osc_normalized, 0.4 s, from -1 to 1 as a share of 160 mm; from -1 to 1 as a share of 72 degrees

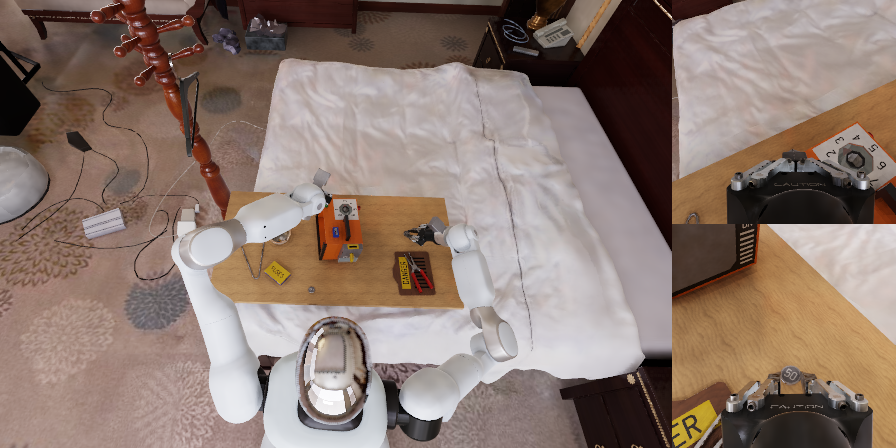R 684 -266 163, 46 48 -75, 84 -51 19, 25. L 711 89 358, 66 -10 -75, -32 -93 -16, 0. Camera -92 1 1411, 54 3 -84, 8 -100 2

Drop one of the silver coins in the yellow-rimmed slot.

[-0.176, 0.252, 0.182, -0.226, -0.146, 0.222, 1.00, 0.000, 0.000, 0.000, 0.000, 0.000, 0.000, 1.00]
